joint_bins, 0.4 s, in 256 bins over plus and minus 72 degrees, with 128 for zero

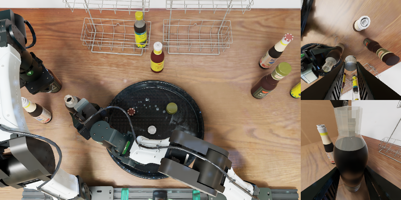R joints 68 126 66 47 19 4, 271 264 127, 65 73 -22, 74 -67 1, 51. L joints 14 102 104 -92 0 -115, 307 334 237, 1 0 -100, 77 64 1, 28. Camera 28 30 896, 34 1 -94, 0 -100 0

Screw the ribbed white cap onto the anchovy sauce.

128 134 128 136 129 129 26 128 128 128 128 128 128 75
